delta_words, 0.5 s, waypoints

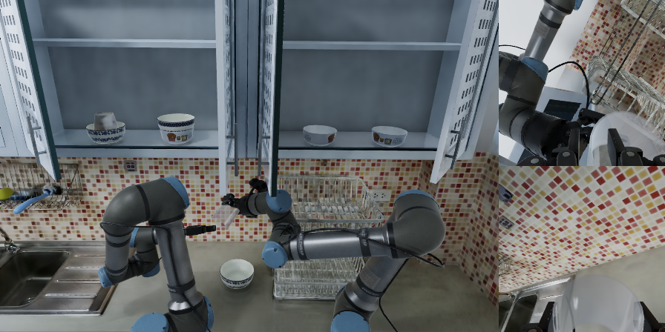R -69 641 1182, -55 45 71, 75 65 16, 69. L -137 697 1117, 99 -13 -2, 7 46 88, 28. Camera 1057, 0 37 93, 100 0 0

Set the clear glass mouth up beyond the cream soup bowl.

R up 1 close 40 L right 28 up 24 away 9 tipaway 0 close 4
